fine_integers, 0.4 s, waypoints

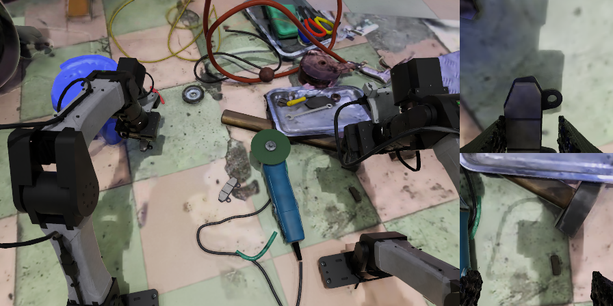R 228 -304 208, 36 1 -93, 0 -100 -1, 79. L 420 185 62, 10 -5 -99, -32 -95 1, 38. Camera -39 31 772, 46 -8 -88, -17 -98 -1
22789,-30418,20803,-30788,13,-5780,7932,42002,18460,6244,30680,-5030,1708,3811

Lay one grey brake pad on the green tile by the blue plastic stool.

22781,-30417,20798,-30789,13,-5773,7966,47336,15366,6515,31321,-446,1601,2050
